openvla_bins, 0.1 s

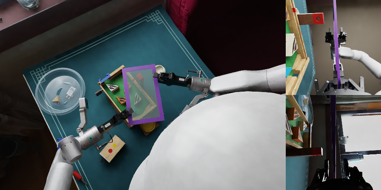R 56 -71 785, -98 -18 4, 0 -26 -97, 32. L -48 64 753, 83 -53 14, 0 -26 -96, 5. Camera 916, 0 -26 -97

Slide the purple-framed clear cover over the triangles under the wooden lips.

134 129 127 128 128 127 208 128 128 128 128 128 128 0
